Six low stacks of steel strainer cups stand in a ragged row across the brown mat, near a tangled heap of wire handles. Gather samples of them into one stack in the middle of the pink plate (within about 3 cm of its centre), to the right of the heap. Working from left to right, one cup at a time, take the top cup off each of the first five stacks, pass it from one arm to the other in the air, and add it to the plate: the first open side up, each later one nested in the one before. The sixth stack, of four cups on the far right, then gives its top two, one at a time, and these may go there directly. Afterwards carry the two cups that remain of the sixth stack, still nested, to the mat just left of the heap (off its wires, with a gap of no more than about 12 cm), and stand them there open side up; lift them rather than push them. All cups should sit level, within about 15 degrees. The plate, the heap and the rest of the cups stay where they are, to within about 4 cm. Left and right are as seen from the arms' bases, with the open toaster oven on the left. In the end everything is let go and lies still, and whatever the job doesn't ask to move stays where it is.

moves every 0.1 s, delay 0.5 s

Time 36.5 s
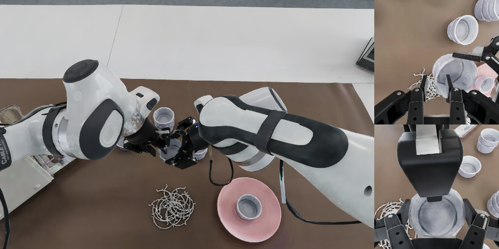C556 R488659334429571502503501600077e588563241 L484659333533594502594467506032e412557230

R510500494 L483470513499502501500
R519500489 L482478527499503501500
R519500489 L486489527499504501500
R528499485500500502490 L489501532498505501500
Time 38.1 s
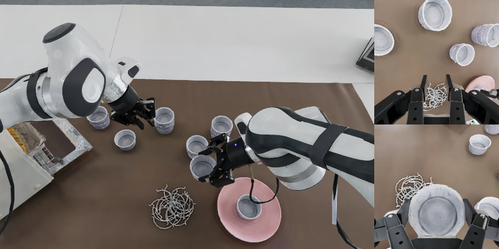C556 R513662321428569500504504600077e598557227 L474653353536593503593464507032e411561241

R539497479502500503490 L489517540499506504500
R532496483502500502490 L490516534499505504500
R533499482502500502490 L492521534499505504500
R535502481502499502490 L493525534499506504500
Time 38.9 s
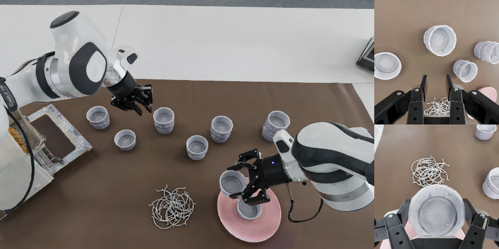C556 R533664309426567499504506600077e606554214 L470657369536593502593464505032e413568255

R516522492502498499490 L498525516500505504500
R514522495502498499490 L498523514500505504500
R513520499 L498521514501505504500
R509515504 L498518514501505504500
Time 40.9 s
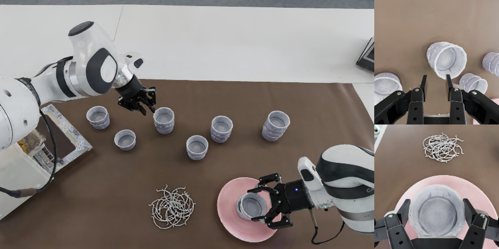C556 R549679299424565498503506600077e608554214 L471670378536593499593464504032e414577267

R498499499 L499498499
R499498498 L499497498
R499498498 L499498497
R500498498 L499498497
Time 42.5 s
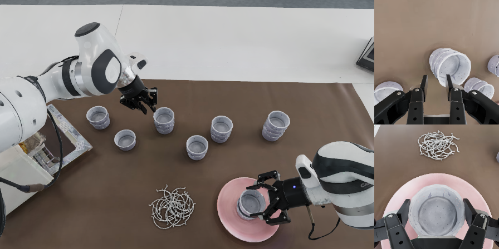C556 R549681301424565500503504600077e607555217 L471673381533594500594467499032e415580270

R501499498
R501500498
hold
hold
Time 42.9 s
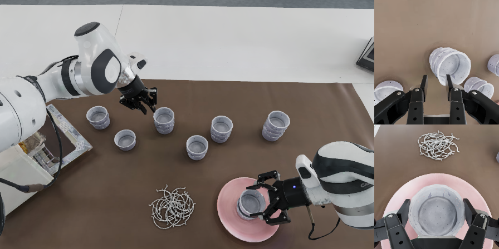C556 R549680301424565500503504600077e607555217 L471673381533594500594467499032e415580270

hold
hold
hold
R500505500 L502505501
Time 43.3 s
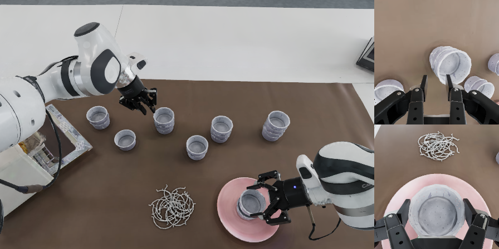C556 R549680301424565500503504600077e607555216 L471673380533594499594467499032e415580269

R499510500 L504511501
R499515500 L507518502
R498519501 L510524504
R498517502 L511526507
R498516503 L511527509
R498514504 L509521510
R498513504 L507515510
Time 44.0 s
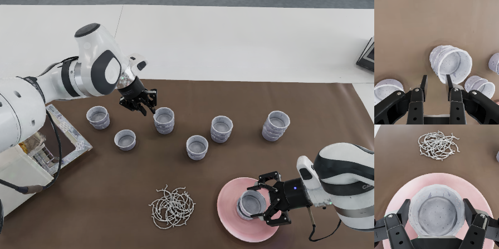C556 R549681301424565500504504600077e607555216 L471674380533594499594467499032e415580269

R498512504 L506510510
R498512504 L505507510
R498511504499498499514 L505507510502499500468
R498509505499499499512 L505507510502499500468
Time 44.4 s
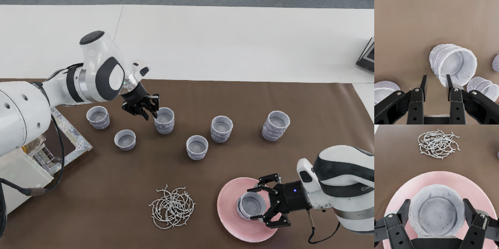C556 R549682300424565501505504600077e607555217 L472679378533594498594467500032e415581270

R498505505499499500512 L505507509501499500469
R498502504500499500508 L504506507501499501485
R499499502 L502503506500499501495
R499498500 L500504505
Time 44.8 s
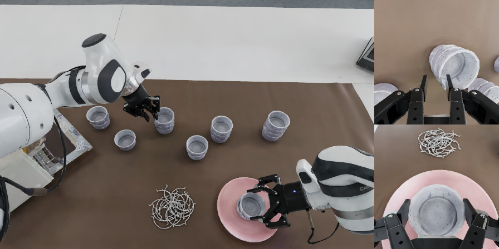C556 R549683300424565501504504600077e607555218 L473680379533594498594467500032e416581271

R499497498 L499504504
R500497497 L499504503
R500497497 L498504501
R500497497 L498504501
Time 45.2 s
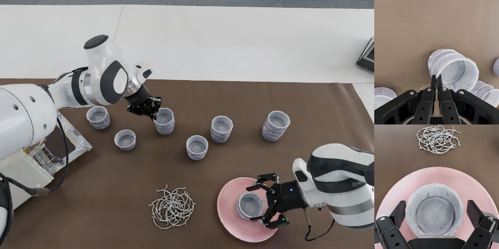C556 R549686301425566499503504600089e605555222 L474681380533594500594467499005e416582271

R500497497 L498503500
R502487498 L498497500
R505476498 L498490499
R503462501500500499500 L498485499
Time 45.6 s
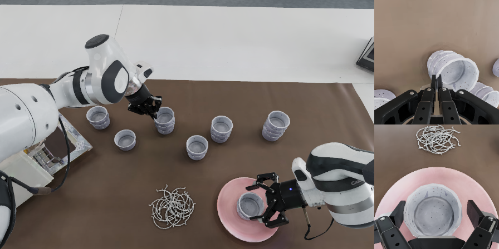C556 R549686302425566499503504600088e605555222 L475681381533594500594467499005e417583272

R503451503 L498481498
R503446504500501498500 L498478497
R493453508 L498471494
R483463511500500497500 L498464491
R474472514499499496500 L498459488
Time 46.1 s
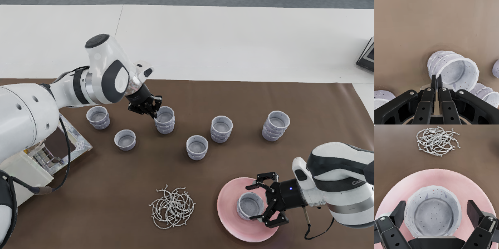C556 R548684302424565500503504600088e606555220 L475681382533594501594467499005e417583272

R479484510498499495500 L497463487498499501496
R476489514498499495500 L498465475498498501496
R474493518499500494500 L500467463498498501496
R468494523499500494500 L502468452498498501496
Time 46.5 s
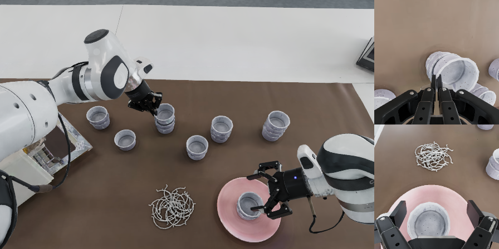C556 R546670305424565502504502600088e608554212 L475678383533594501594467499005e417583272

R474499521499500494500 L500473453498498501496
R471500523498500494500 L500478446
R470500525498501495500 L501483442499497500496
R465497529498501495500 L503486437499497500496
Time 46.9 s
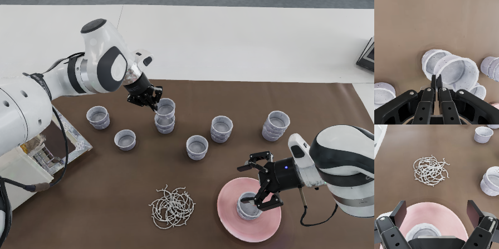C556 R537662308424564501503501600088e607554210 L476670382534594501594466500005e417580269

R473499524499501495500 L502488446500497499496
R471499525499500495500 L503488444500497499496
R470498526499500494500 L503488442500496498496
R465496529499501494500 L505488437499496498496
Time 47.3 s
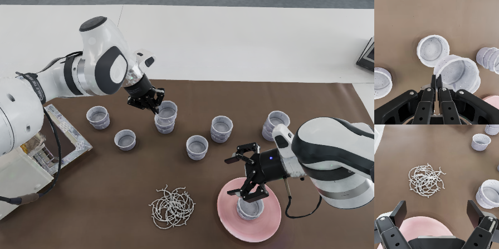C556 R528658313425566502503501600088e605554214 L478665374532595500595468501005e417574263

R472498525499501495500 L503488446499496498496
R472499525499501495500 L503488447500496498496
R476501524499501495500 L502488450500496497496
R477500524499501495500 L502489452500497497496
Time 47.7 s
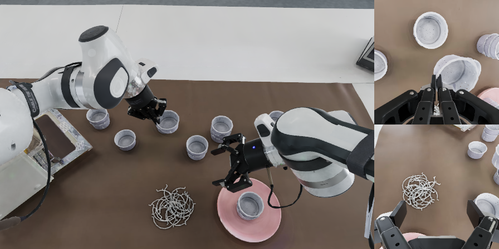C556 R518655318425566502503500600088e602555219 L480664362531595501595469501005e416568254

R478500522500501495500 L501490454500497497496
R481501520500501495500 L500490459500497497496
R488503516500501495500 L499491467500497498496
R491504515499501495500 L499492470500497498496
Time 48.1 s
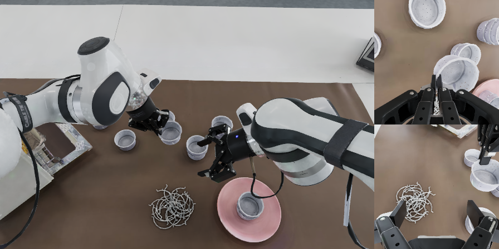C556 R509652323426567501502501600088e599556225 L482663351530595501595470503005e415563246

R493504514499501496500 L500492473500497498496
R493504514499501496500 L500493473500497497496
R492504513500501496500 L500492473500497497496
R492504512500501495500 L499492473500497497496
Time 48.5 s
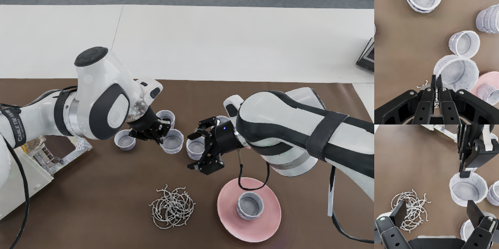C556 R502650327426568501502500600088e596557229 L483662343531595501595469503005e414561240

R492504512500501495500 L499492473500497498496
R494505512500502496500 L499492476500497498496
R497506511500502496500 L499492478500497498496
R499507510499502496500 L498492481500497498496
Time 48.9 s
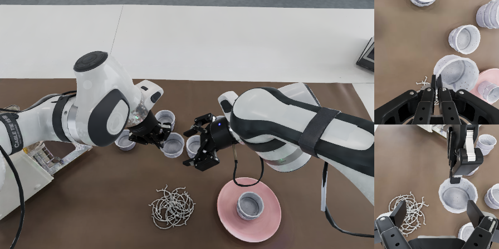C556 R500649329427568501502501600088e595558231 L484662339531595501595469504005e414559237

R500507509499501496500 L497493483500497498496
R500506508500501496500 L497493483500497498496
R501506508500501496500 L497493484500498498496
R500505507500501497500 L497494485
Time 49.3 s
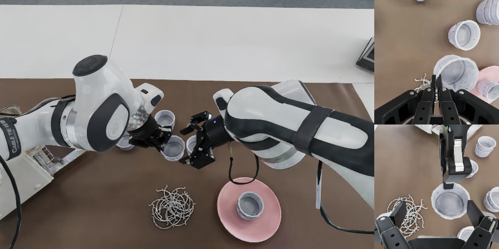C556 R497648330427568501502500600088e594558232 L484661337531595501595469504005e413559235

R500504505 L496495488
R500502503 L497497492
L498499497
hold
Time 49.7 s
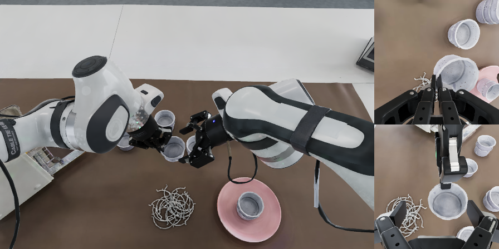C556 R497649331428569501502501600088e594558233 L485661336531595501595469505005e413558234

L500502503
L501502504
L502502504
L502502503
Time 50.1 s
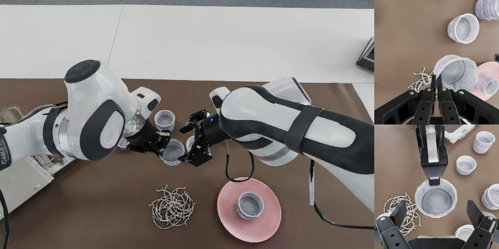C556 R497650333429571502503501600088e593559234 L484659332532595502594468506005e412557230

L502502503
L502502503
L502502503
L502501503
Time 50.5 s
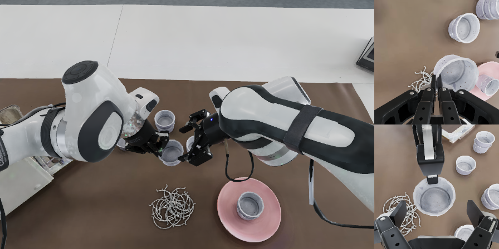C556 R497650333429571502503501600088e593559234 L483659331532595502594468507005e412557229

L502501503
L502500503
L502499503
L502499503
L501499502
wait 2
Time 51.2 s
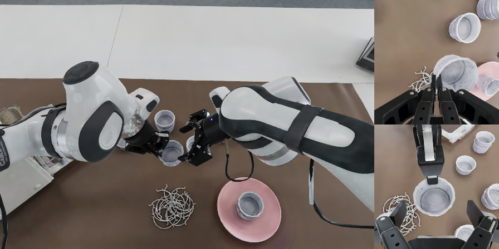C556 R497650333429571502503501600088e593559234 L483660331532595502594468507005e412557229

hold
hold
R496505499
R491510499
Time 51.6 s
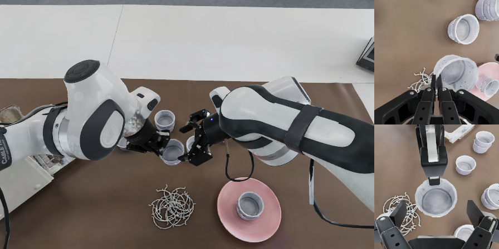C556 R497650333429571502503501600088e593559234 L484660332532595502594468506005e412557230

R484518499
R479526501
R477529503
R476529505
R480522506
R483513508
R486507508
